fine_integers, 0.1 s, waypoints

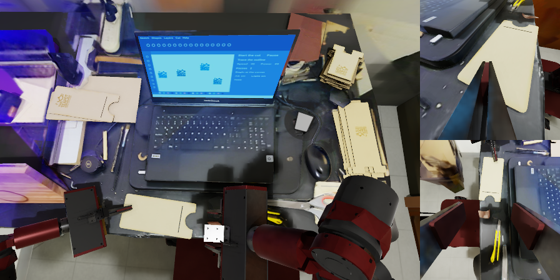R 241 80 190, 0 49 -87, 100 1 0, 60. L 263 338 17, 31 -76 -57, -93 -37 0, 0. Camera 285 59 717, 26 7 -96, 6 -100 -6
24124,8018,18974,-19208,-19428,-5096,5965,26281,33839,1665,19936,-13477,10413,0

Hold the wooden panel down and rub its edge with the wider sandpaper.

21999,9885,10974,-20005,-21803,-1829,5991,26081,33826,1465,20096,-13518,10484,0
